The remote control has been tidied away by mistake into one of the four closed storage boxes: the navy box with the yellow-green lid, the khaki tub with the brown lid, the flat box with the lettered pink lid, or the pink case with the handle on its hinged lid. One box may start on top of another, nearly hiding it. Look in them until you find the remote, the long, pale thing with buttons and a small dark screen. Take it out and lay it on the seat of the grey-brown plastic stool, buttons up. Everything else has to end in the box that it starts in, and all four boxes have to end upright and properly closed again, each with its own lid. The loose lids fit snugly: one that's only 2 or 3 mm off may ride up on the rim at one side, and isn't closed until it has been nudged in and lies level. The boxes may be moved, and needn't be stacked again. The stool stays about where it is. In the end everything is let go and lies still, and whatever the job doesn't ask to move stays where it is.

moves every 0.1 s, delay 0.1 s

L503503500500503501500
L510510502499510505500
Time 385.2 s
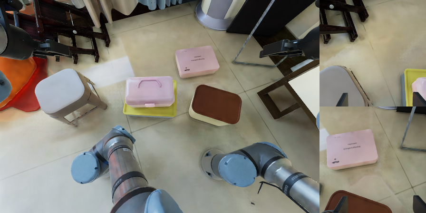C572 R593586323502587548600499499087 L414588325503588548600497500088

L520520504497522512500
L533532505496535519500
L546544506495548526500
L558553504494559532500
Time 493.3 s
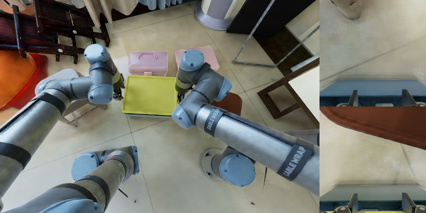C572 R527665318501600500494500400063 L446664324500600500506500600064

R497473501 L501475500
R497473501 L501474500
R497474501 L501476500
R497474501 L501476500
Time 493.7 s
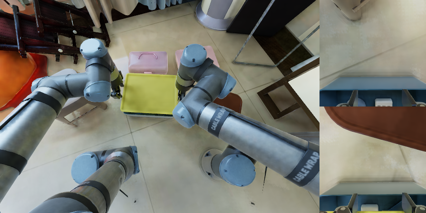C572 R527659318501600500494500400063 L446658324500600500506500600064

R497474501 L501475500
R497473501 L502475500
R497473501 L502474500
R497474501 L502476500
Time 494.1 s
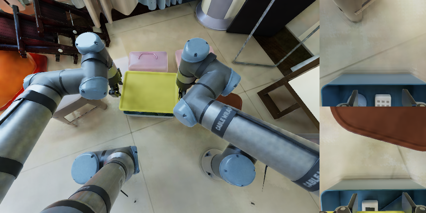C572 R527653319501600500494500400063 L446653324500600500506500600064

R497474501 L502475500
R497473501 L502475500
R497473501 L502475500
R497475501 L502477500
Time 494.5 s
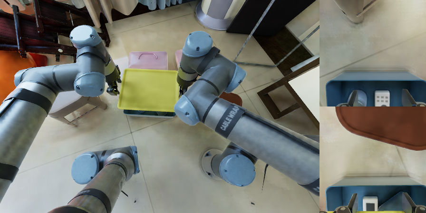C572 R526648319501600500494500400063 L446647324500600500506500600064

R497481501 L502483500
R497487501 L502488500
R497491501 L502493500
R497494501 L502496500
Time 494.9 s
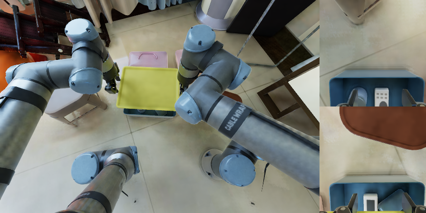C572 R526644319501600500494500400063 L446643324500600500506500600064

R497496501 L502497500
R497497501 L502498500
R497497501 L502498500
R497497501 L502499500
R497497501 L502499500
R497497501 L502499500
R497497501 L502499500
R497497500 L502499500
R497497500 L502499500
R497497500 L502499500
R497497501 L502499500
R503498499 L508499499
R509498498 L514500498
R511498498 L516500498
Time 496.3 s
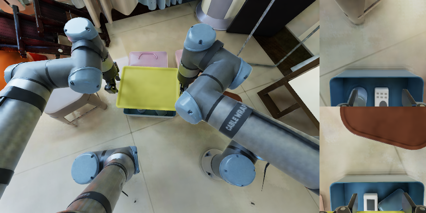C572 R527643319501600500494500400063 L446643323500600500506500600064

R515499497 L520500497
R517499497 L522500497
R520500496 L524501497
R521500496 L525501496500501499500
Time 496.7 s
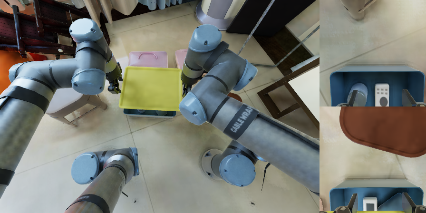C572 R531644318501600500494500400063 L450643323500600500506500600064

R520500496 L525501497
R521500496 L525501496
R521500496 L526501496
R522500496 L526500496
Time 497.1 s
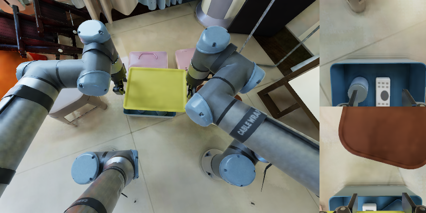C572 R536644317501600500494500400063 L456644322500600500506500600064

R522500496 L527500496
R521500496 L525500496
R521500496 L525501496
R522500495 L526501496
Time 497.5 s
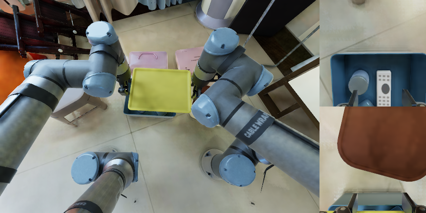C572 R542644316501600500494500400063 L461644321500600500506500600064

R522500495 L526501496
R523500495 L527501496
R521500496 L525500496
R521500496 L525500496
